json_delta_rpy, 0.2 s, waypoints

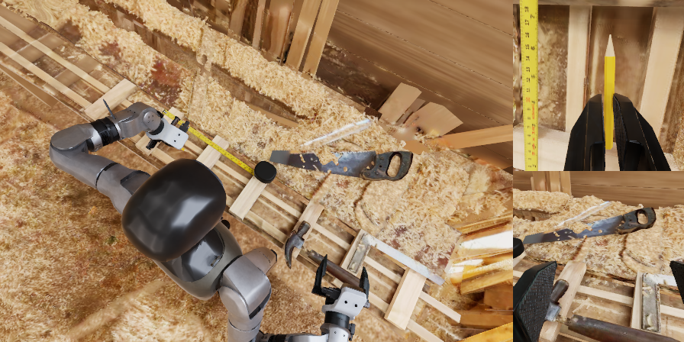R 163 -282 208, 89 36 -29, 36 -93 -4, 82. L 153 276 66, 10 -23 -97, -98 -18 -6, 6. Camera 41 -133 952, 22 18 -96, 63 -77 0

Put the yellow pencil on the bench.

{"right": {"position": {"x": 0.0, "y": 0.2, "z": 0.2}}, "left": {"position": {"x": 25.1, "y": 19.7, "z": 19.1}, "rotation": {"roll": -1.4, "pitch": -1.8, "yaw": 4.0}, "grip": 0.00}}
